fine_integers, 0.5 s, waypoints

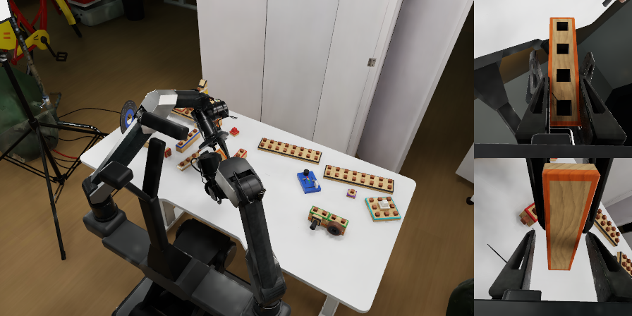R 304 -6 123, 86 31 -40, 50 -63 59, 54. L 311 18 144, -36 -78 -52, 51 -63 59, 31. Camera -457 -517 1042, 61 38 -69, 53 -85 0
30411,-583,12318,21478,12406,15890,5390,31148,1799,14398,21661,4125,-7249,3117

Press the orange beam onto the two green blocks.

30503,-357,12597,21411,12417,16089,0,31144,1794,14389,21666,4121,-7252,0
